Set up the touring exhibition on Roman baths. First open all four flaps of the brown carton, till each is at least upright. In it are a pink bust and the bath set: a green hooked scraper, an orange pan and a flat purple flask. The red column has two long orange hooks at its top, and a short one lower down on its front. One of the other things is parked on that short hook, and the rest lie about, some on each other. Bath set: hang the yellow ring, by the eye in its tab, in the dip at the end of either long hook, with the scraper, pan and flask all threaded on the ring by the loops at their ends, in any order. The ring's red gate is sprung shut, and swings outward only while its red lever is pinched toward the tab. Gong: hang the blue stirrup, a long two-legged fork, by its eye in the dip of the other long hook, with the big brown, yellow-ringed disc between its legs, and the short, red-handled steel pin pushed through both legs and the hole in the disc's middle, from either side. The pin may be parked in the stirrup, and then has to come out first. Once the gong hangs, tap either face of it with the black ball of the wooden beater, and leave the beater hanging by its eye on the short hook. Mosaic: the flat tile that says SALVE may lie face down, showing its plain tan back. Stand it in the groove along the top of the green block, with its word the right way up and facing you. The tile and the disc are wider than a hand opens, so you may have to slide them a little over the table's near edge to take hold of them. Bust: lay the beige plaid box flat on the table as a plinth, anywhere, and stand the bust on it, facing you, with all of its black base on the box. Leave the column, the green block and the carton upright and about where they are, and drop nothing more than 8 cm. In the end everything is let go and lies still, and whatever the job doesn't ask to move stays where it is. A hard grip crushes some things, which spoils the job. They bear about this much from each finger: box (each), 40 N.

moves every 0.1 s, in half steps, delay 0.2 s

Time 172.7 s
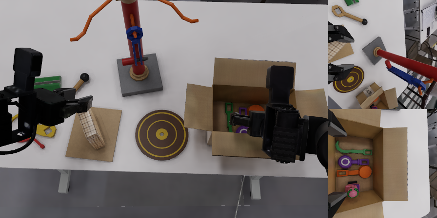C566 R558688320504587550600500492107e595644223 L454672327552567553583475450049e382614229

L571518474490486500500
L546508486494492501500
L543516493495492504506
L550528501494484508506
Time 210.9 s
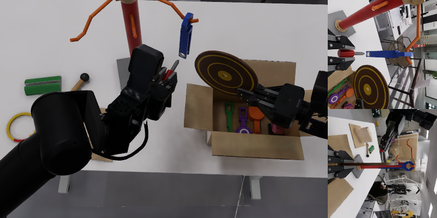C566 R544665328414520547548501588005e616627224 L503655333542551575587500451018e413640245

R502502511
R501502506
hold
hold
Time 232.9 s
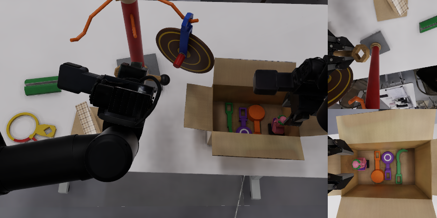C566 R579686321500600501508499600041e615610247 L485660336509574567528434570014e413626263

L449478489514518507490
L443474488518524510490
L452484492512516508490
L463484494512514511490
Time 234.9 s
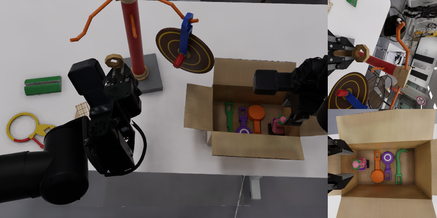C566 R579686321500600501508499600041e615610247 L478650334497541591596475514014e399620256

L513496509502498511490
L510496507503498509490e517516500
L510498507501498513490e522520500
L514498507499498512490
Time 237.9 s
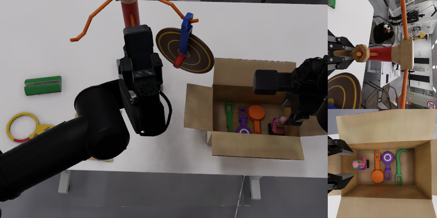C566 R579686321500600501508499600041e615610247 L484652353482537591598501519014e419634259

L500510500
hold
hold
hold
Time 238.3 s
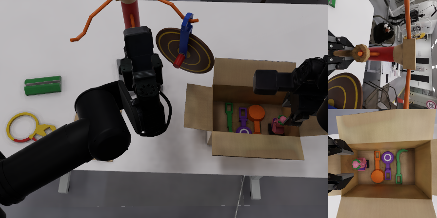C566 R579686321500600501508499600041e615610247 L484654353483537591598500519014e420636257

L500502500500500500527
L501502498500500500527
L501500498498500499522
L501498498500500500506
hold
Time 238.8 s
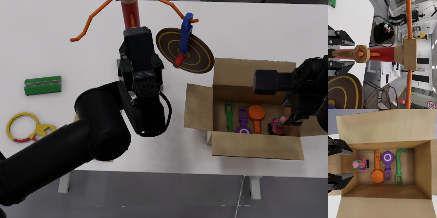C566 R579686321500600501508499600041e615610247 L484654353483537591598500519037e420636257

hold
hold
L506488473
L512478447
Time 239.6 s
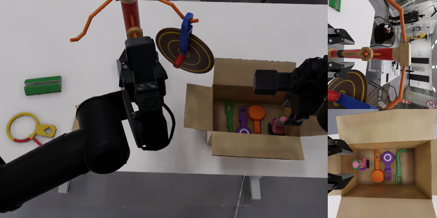C566 R579686321500600501508499600041e615610247 L486650344483537591598500518040e417637254

L464506475502530489514
L461516476503534488510
L454540476503530492514
L455554477503530495509
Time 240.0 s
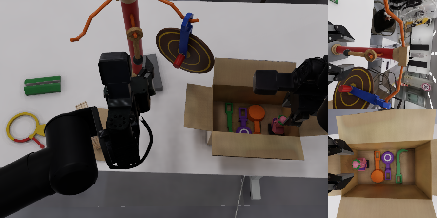C566 R579686321500600501508499600041e615610247 L481649336509536593599490494055e403633243

L465550484501520498506
L461552486503518499509
L464556482504524498508
L456564482502522501506
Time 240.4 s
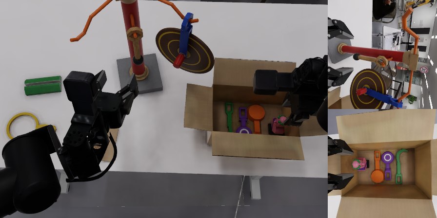C566 R579686321500600501508499600041e615610247 L475657333528531591596486475066e390625234

L451554486504526501508e475476469
L441550487506532502507e476472471
L453534494502518504505
L453520497502518504508
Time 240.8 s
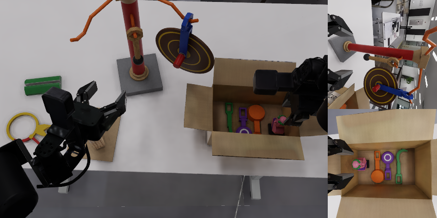C566 R579686321500600501508499600041e615610247 L469666330545528585589486457075e385620229

L450512495506532502507
L432528493506532509511
L437534489503532509508
L446544480503534509510
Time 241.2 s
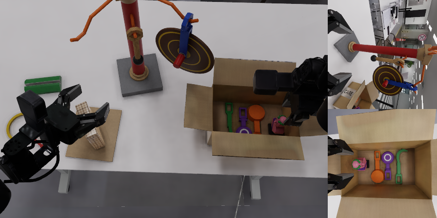C566 R579686321500600501508499600041e615610247 L459670328561526575579490440085e382615227

L447550478503534509507
L456556475500532510509
L463550480500526510506
L471542482502520508500
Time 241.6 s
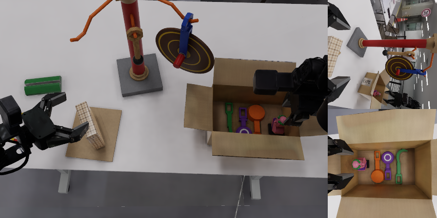C566 R579686321500600501508499600041e615610247 L450679323577528557561495421096e382615228

L483524493501510506500
L487520494501508503506
L488520489501512503506
L486524488499510504505
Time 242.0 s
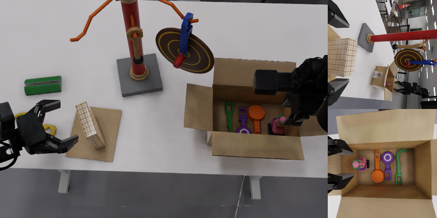C566 R579686321500600501508499600041e615610247 L445686320583531547550498413102e384619229

L488516492499508504500
L490514493501506503500
L491512496501506503500
L492514494499506502500
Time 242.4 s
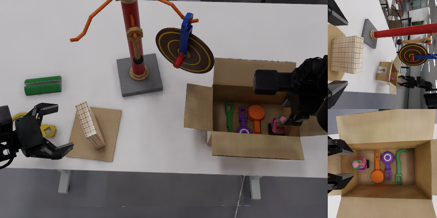C566 R579686321500600501508499600041e615610247 L443690317585533541544499410107e386621230

L492512494499506502500
L493512495501506503500
L496506499
hold
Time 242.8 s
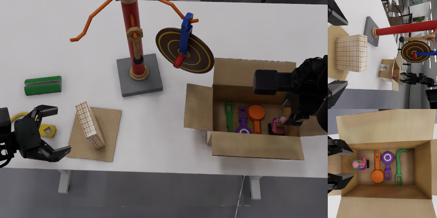C566 R579686321500600501508499600041e615610247 L442692316586534537539500408107e387623231

hold
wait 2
L520510509
L542518517498500499500
L547516520
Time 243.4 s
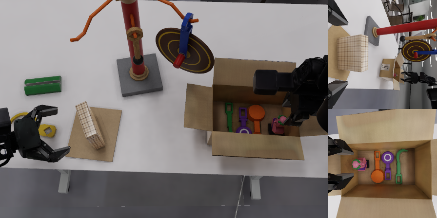C566 R579686321500600501508499600041e615610247 L442693316586535536539500408107e388624232

L538514519
L532512517
L531512514
L529512515
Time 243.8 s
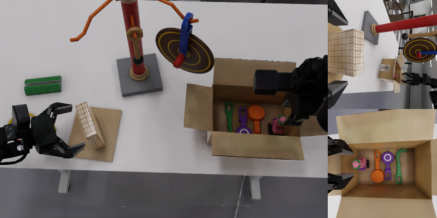C566 R579686321500600501508499600041e615610247 L451696320587534536538499408107e392628234

L530512516
L518506510498500499482
L505502503498500499482
L497500501500498500486
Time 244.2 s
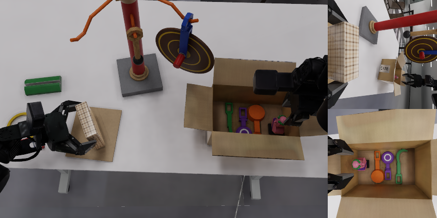C566 R579686321500600501508499600041e615610247 L457698322587534536538499408105e396630236

L497502501500498500494
L498504499500500500495
L498504499500500500495
L500482500499500502505
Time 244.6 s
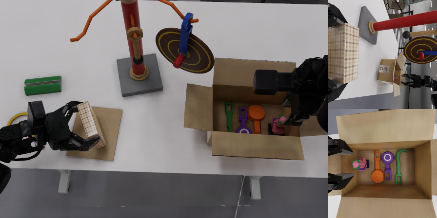C566 R579686321500600501508499600041e615610247 L457698323587534536539499408094e396630237

L500462500
L502446501
L503446499
L503466499
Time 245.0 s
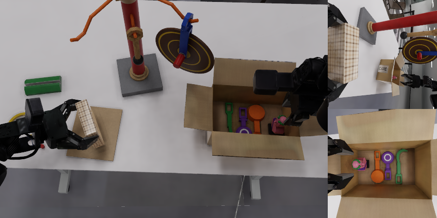C566 R579686321500600501508499600041e615610247 L457693322587535536539498408094e392627236

L503486502
L504496501
L502496501
L502496501
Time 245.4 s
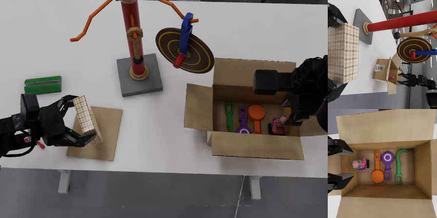C566 R579686321500600501508499600041e615610247 L457689322587535536538499408094e389623235

L502496501
L502496501
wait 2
L502498494508510510500
L499500487514520522500
L497498486516524526500
L497498486516526526500
L499498484516526526500
L499498487516524526500
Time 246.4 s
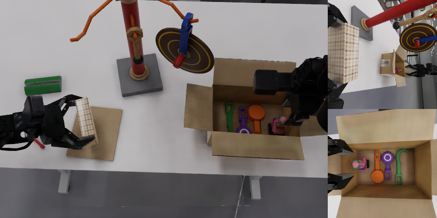C566 R579686321500600501508499600041e615610247 L457689320585545527524512404094e388621236

L503500485516524526500
L506502485516524526500
L507504486515524527500
L510506485515524527500
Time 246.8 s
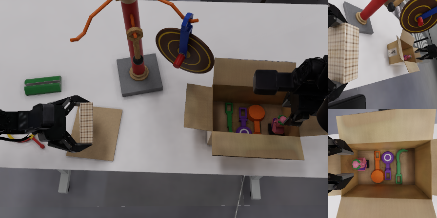C566 R579686321500600501508499600041e615610247 L457690316580558518503527404094e386617238

L516506484515526525500
L517508482515526525500
L520510485516524526500
L521510483516524526500
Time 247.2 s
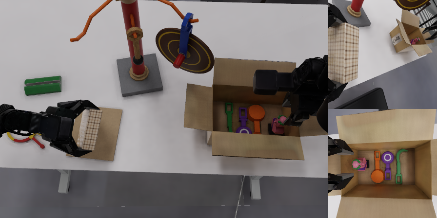C566 R579686321500600501508499600041e615610247 L459691313570571512479536409094e385614240

L524512483516524526500
L526514484516526526500
L531514483515526525500
L532514485515524525500
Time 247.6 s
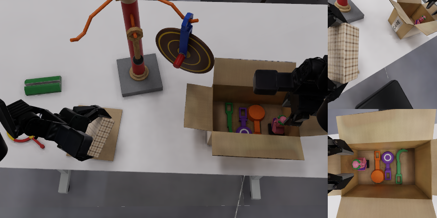C566 R579686321500600501508499600041e615610247 L463694310557582510456540419094e386614241

L535514485515524525500
L536514486516526526500e522528510
L541514487516526526500e527532514
L544514489516524523500
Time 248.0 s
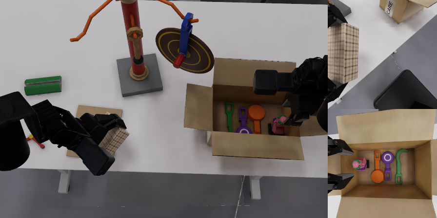C566 R579686321500600501508499600041e615610247 L469698306541590510435537434094e389617244

L547516491516524523500
L549516492515524525500
L553516493515524525500
L557516498516524526500
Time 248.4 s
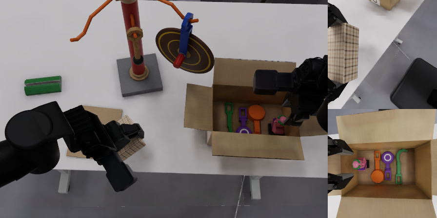C566 R579686321500600501508499600041e615610247 L479702304524596516416529453094e397624249

L560518500516526526500
L562518501515526525500
L559520502515524525500
L557520502515522525500
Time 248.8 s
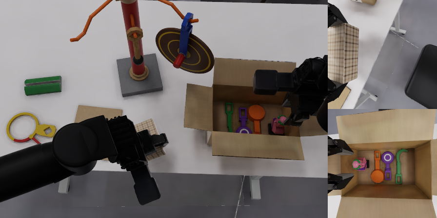C566 R579686321500600501508499600041e615610247 L489705304512597523406518470094e407629255

L533514501509514516500
L525516502507510512500
L520524506508510513500
L524524500506510509500e535516502
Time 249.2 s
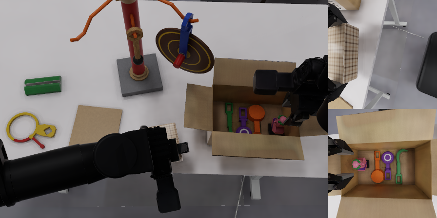C566 R579686321500600501508499600041e615610247 L499708304501595531401506485094e420634260

L509522501503504507500e521514495
L500522500
L496520502
L497518501
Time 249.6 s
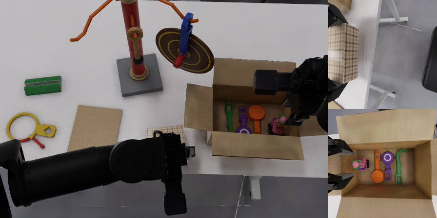C566 R579686321500600501508499600041e615610247 L503713304498594533401502489094e425636261

L500518500
L500518500
L499516502
L497512501
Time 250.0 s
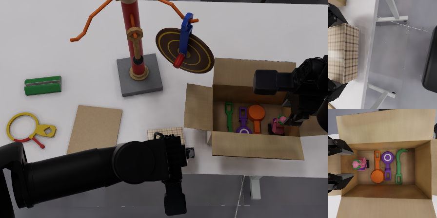C566 R579686321500600501508499600041e615610247 L503716304498594533401502489094e426636260

L497506501
L497504501
L497504501
L497504501
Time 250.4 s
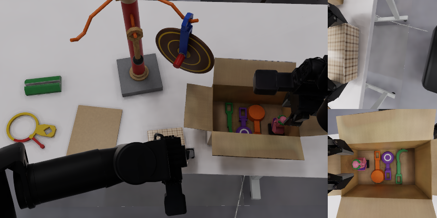C566 R579686321500600501508499600041e614610247 L503717304498594533401501489094e427637260

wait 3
R500526500498498499500
R500552500
R501562496497496501500
R501554496
R501546498
R499542497
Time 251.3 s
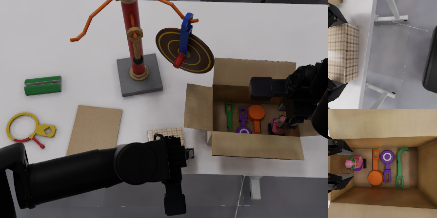C566 R579695321500600500506500600041e613613248 L503717304498594533401501489094e427637260

R501526496498500499460
R501510496498500499460
R500502500500500500471
R500502500500500500470
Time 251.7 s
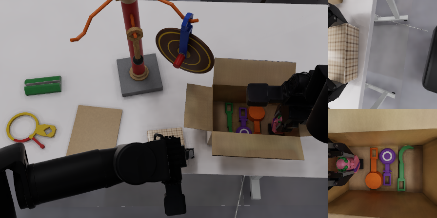C566 R579701321500600500506500600031e611615248 L503717304498594533401501489094e427637260

R500502500500500500470
R500478500
R501454498
R502422504
R503404507
R500388510
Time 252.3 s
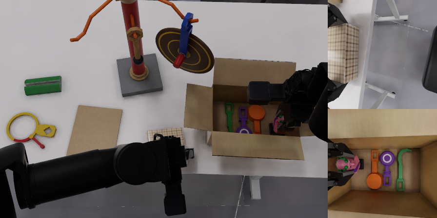C566 R578696320500600498506502600031e612613248 L503717304498594533401501489094e427637260

R500382507
R502424508
R502472508
hold
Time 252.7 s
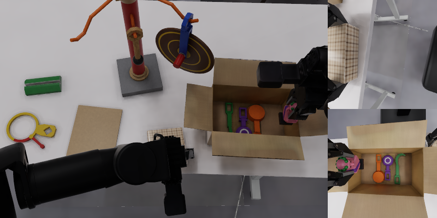C566 R578676320500600499506501600031e617606247 L503718304498594533401501489094e427637260

hold
hold
R479482488500488500490 L500500500502500501514
R456464475502476501490 L500500500502500501513
R453460477503474502490 L503498499500502500510
